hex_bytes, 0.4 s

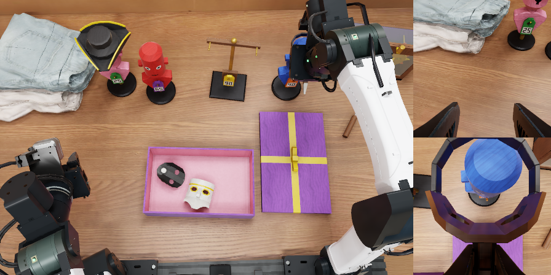R 216 659 389, 4 91 40, 100 -2 -4, 15. L -292 695 193, -17 57 81, 98 -1 22, 42. Camera 899, 0 94 33, 100 0 0

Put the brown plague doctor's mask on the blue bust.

88D87A84180481E7F5FFF80080080080080080089E
